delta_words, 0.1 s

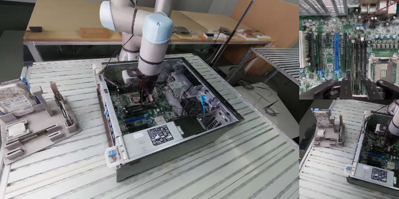R 45 420 366, 0 100 0, -39 0 92, 18. Camera 500, 13 73 67, 98 -18 0

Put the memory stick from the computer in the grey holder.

R down 4 open 1
